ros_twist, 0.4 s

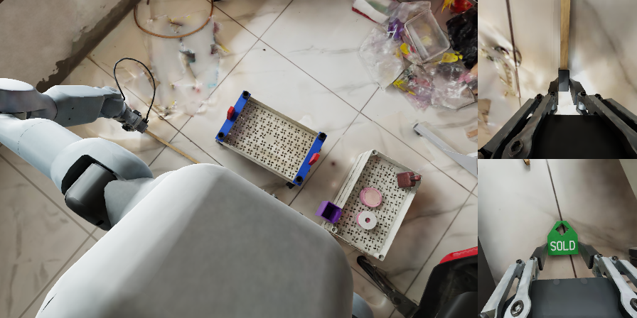R 152 -57 12, 11 33 -94, 95 -32 0, 60. L 144 559 17, 0 -2 -100, -100 0 0, 20. Camera 91 18 1181, 14 8 -99, 52 -85 0

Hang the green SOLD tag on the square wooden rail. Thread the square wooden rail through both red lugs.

right_twist: {linear: {x: 0.005, y: 0.005, z: 0.002}, angular: {x: 0.01, y: 0.00, z: 0.01}}
right_gripper: {position: 0.024}
left_twist: {linear: {x: 0.002, y: 0.000, z: 0.006}, angular: {x: 0.01, y: 0.01, z: 0.00}}
left_gripper: {position: 0.000}
